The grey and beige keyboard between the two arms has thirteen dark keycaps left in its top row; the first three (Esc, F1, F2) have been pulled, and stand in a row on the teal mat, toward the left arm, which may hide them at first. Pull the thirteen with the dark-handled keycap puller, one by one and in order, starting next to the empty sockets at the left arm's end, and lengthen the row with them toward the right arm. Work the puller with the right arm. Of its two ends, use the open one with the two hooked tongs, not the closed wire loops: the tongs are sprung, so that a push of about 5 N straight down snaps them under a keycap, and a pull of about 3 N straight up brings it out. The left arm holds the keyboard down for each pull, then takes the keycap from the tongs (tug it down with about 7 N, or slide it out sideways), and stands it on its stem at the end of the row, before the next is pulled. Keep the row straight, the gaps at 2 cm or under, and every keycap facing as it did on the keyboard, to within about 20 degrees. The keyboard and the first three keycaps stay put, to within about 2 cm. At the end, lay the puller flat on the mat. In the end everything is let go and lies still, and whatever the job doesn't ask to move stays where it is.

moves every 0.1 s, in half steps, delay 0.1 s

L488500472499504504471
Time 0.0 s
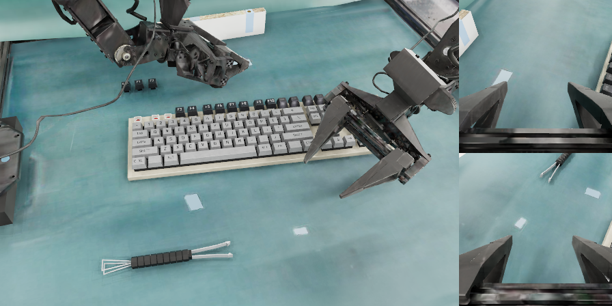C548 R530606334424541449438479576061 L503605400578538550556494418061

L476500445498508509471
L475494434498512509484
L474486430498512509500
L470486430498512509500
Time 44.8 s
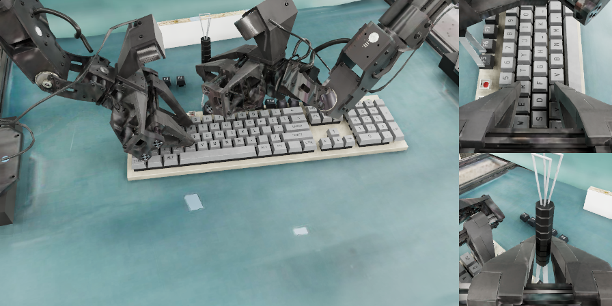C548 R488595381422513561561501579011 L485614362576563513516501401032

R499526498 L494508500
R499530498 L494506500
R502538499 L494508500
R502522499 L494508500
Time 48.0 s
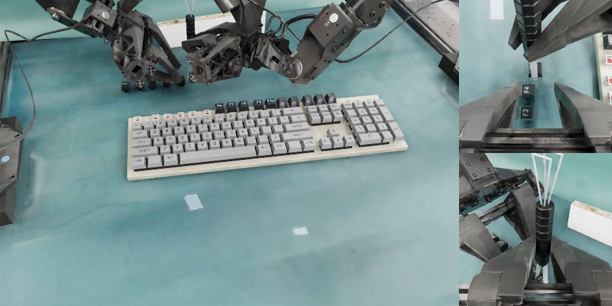C548 R481598403421512560560502580011 L478614399574567511516500401032

R502510516 L510490520
R504506513 L511488516
R503506510 L510486512
R504506507 L511486509
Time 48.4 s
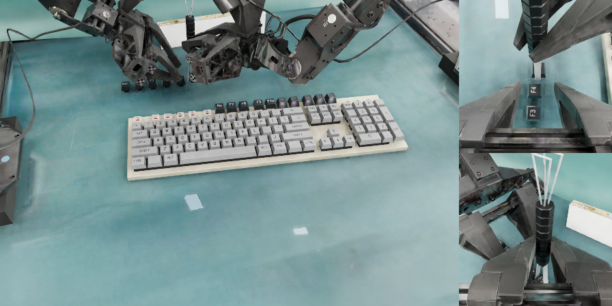C548 R481599404421512560560502580011 L478615401574567511515500401032

R504506507 L511486509
R504504507 L511486509
R504502505 L509488508
R504504505 L505490505
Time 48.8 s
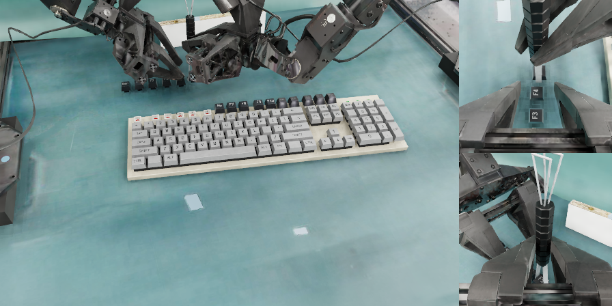C548 R481599405421512560561502579011 L479614402574566512516500401032

R503504503 L505492503
R502504501 L502494501
L502496501
hold
hold
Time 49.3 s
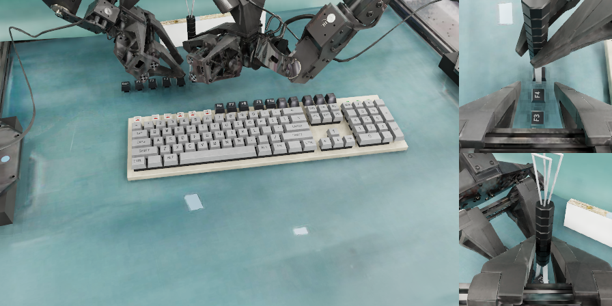C548 R481599405421513560561501579011 L479613402575566512516500401032

hold
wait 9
L515512500
L527526501
L531534499
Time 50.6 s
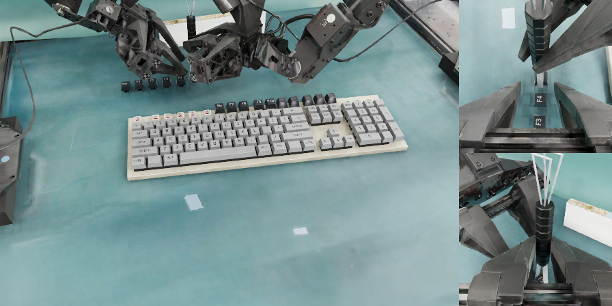C548 R481600406421513560561501579011 L481613403575564513516501401032

L526538497
L515530500
L506524500
L501518498499500502494
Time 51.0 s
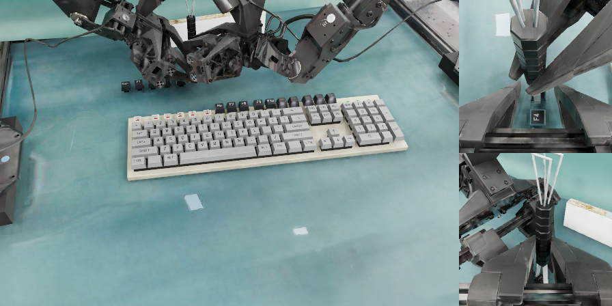C548 R481600406421513560561501579011 L486617403576564513516501401032

L499514496499500502494
L496512495
L496514495
L496514495
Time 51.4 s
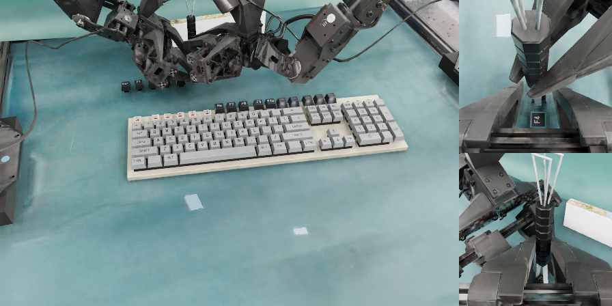C548 R481600406421513560561501579011 L486617403576564513517501401027

L496514495
L495510497499500502482
L498504499500500500482
L498504501500500500491
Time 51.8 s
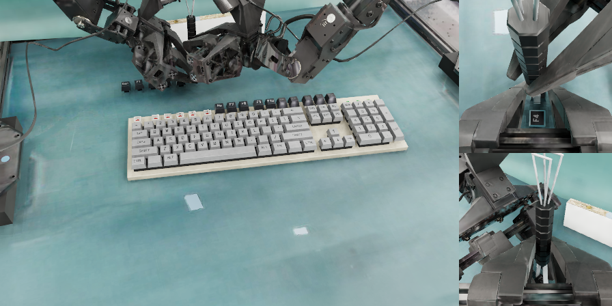C548 R481600406421513560561501579011 L486618403575565513516500401017

L498502499498500501494
L499502498498500501494
L498502499498500501494
R500484500 L498502501
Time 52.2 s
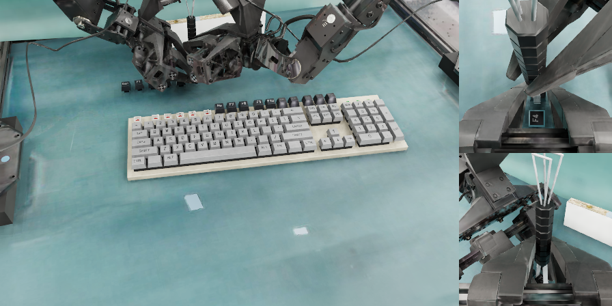C548 R481600405421513560561501579011 L486618403575565512516501401016

R500472500 L498504499
R499458502 L500504500
R498444501 L501504502
R501442502 L499510502
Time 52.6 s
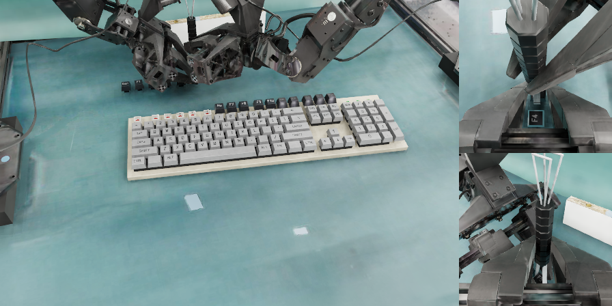C548 R482600405422515560561500579011 L486619403575564512516500401016

R503438503500500506490 L496514507
R518450503 L496510507
R531470508 L496506509
R526478503 L496506509
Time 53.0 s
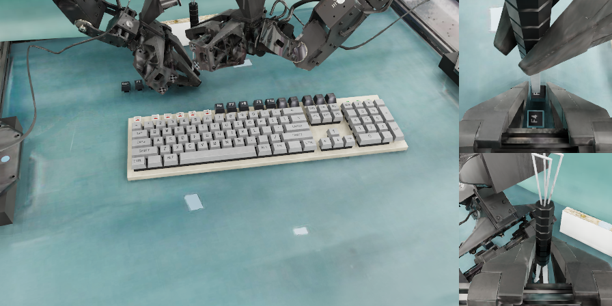C548 R483594406422514561561500579011 L486620403576565511515499401016

R517478501 L496506507
R512478497 L493508506502498501518
R511482495 L493508506501498502518
R511480495 L493504504501498502511
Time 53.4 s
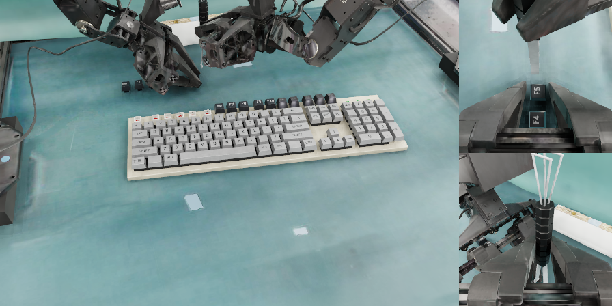C548 R487593407422514561562500579011 L486621403576564512516500401026

R510478493 L495500504
R510482491 L494470502
R507480490 L493438498
R505482490 L496428499
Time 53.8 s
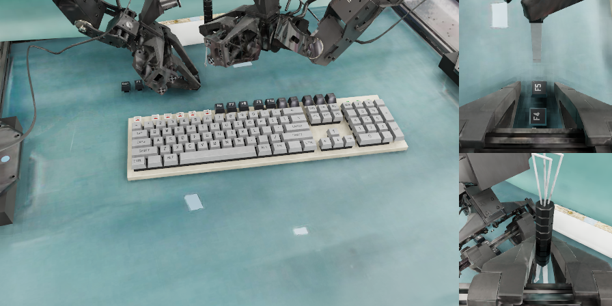C548 R488593407422514561562500579011 L486619403575565512516499401032

R505484480 L500448471
R504482470 L501470439
R505484465 L508478425
R505484459 L511484416
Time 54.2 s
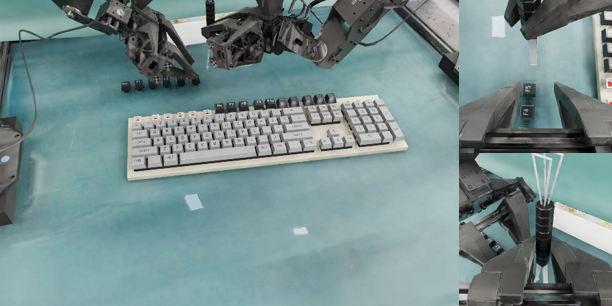C548 R489593404422514561562500579011 L485612398575565513518499402032

R506484457 L510488418
R504482455 L510488420
R503482453 L508492419
R501480452 L507492417500502500500
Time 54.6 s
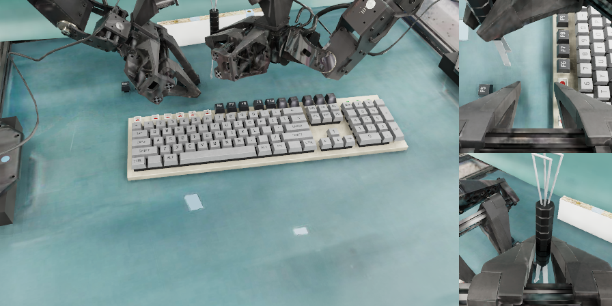C548 R491593398422514561562500579011 L487610384575565513517500401032

R501482452 L506492419
R499484454 L507498421
R500486456 L506504427
R500490463 L505506436
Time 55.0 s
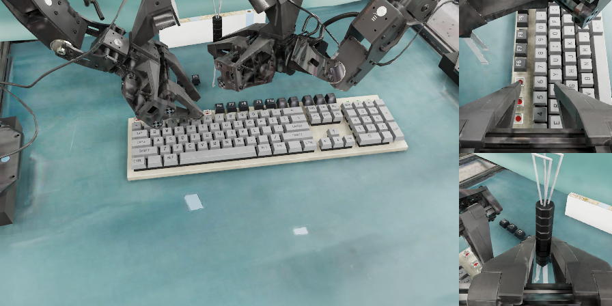C548 R492592391422514561562501579011 L489610370575565512515501401032

R499492467 L504506447
R496494478 L501502466
R497500476 L499506484
R499502473 L499508496
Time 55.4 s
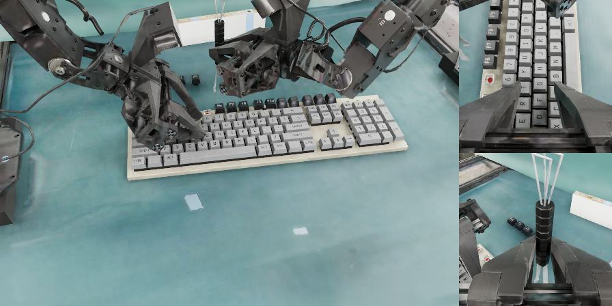C548 R493591387422513561562501579011 L489611362575565512516500401032

R500504471 L497512497
R498504470 L495514497
R496506478 L495518497
R494508487 L493520498
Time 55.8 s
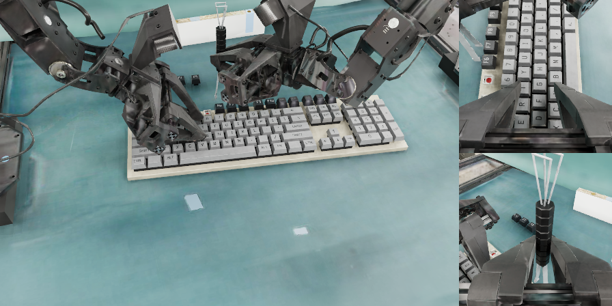C548 R494591383422513561562502579011 L490612362575565512516500401032

R494510493 L492522500
R496510493 L492520502
R496504493 L494514500
R494500493 L494510500
